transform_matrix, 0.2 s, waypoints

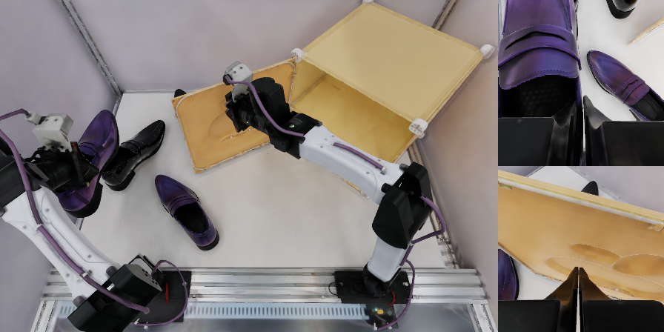R 399 89 278, 68 67 -31, 70 -71 1, 0. L 218 405 286, 78 -12 -61, -7 -99 10, 5. Camera -114 16 859, 51 3 -86, 1 -100 -3
right matrix: 0.216 0.702 0.679 0.399 0.223 -0.712 0.665 0.089 0.951 0.008 -0.311 0.278; gripper: 0.000
left matrix: 0.616 -0.070 0.784 0.218 0.037 -0.992 -0.117 0.405 0.787 0.101 -0.609 0.286; gripper: 0.005

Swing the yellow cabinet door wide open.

right matrix: 0.213 0.695 0.687 0.411 0.219 -0.719 0.659 0.096 0.952 0.010 -0.305 0.282
left matrix: 0.617 -0.069 0.784 0.217 0.031 -0.993 -0.113 0.405 0.786 0.094 -0.611 0.286; gripper: 0.000
